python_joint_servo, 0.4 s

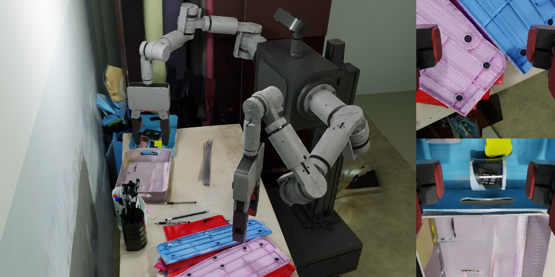R joints 10 83 -2 -50 -82 -95 -24, 523 -285 80, 0 0 -100, -92 39 0, 106. L joints -157 -60 128 -108 -79 132 -23, 383 431 172, 0 -1 -100, -69 -72 1, 106. Camera 874 1408 1261, -29 -77 -56, -94 35 0
right.servo_j([0.173, 1.453, -0.036, -0.880, -1.436, -1.663, -0.417])
right.gripper.move(0.106)
left.servo_j([-2.737, -1.039, 2.235, -1.878, -1.383, 2.302, -0.406])
left.gripper.move(0.106)

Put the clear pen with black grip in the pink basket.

right.servo_j([0.212, 1.468, -0.016, -0.839, -1.423, -1.711, -0.446])
